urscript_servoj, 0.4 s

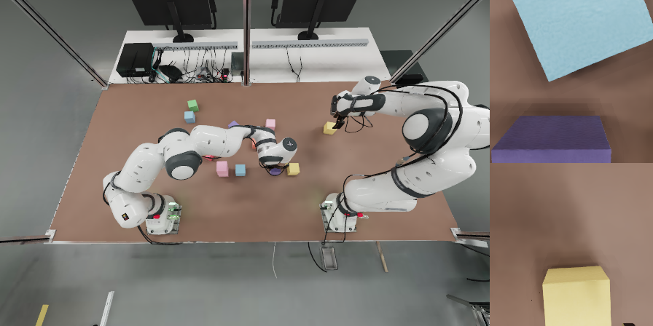R joints -11 8 6 -135 -1 144 -79, 518 -571 117, 1 -1 -100, 97 -25 2, 85. L joints -55 51 -24 -79 24 125 -85, 224 -165 39, 1 2 -100, 0 -100 -2, 54. Camera -110 30 1031, 36 0 -93, -1 -100 0
servoj([-0.1987, 0.1368, 0.1093, -2.3495, -0.0217, 2.5122, -1.3787]) # right
rq_move(2) # right
servoj([-0.9672, 0.8975, -0.4107, -1.3813, 0.4147, 2.1841, -1.4852]) # left
rq_move(96) # left

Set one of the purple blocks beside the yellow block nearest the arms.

servoj([-0.2201, 0.1785, 0.0999, -2.2946, -0.0153, 2.4804, -1.4336]) # right
rq_move(0) # right
servoj([-0.9713, 0.9193, -0.4076, -1.3707, 0.4162, 2.2075, -1.4864]) # left
rq_move(216) # left
